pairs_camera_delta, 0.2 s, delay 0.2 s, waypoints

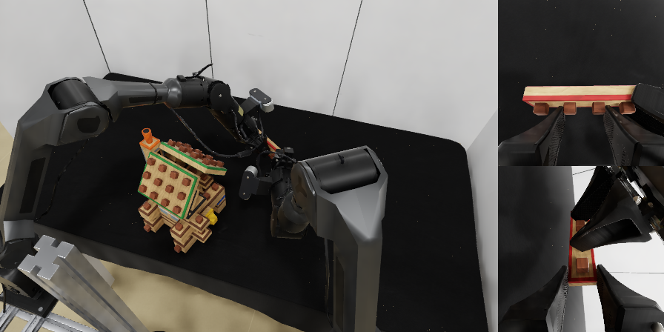R 72 -15 819, -1 -57 82, 15 -81 -57, 31. L 27 -49 851, 49 47 73, 51 53 -68, 45. Camera 736, 0 -63 -77

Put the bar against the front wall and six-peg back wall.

R: position x=-1 y=+0 z=+0 rotation rx=+0.0 ry=+0.0 rz=+0.1 grip=+17 | L: position x=+0 y=-1 z=+0 rotation rx=+0.2 ry=+0.1 rz=-0.2 grip=-45
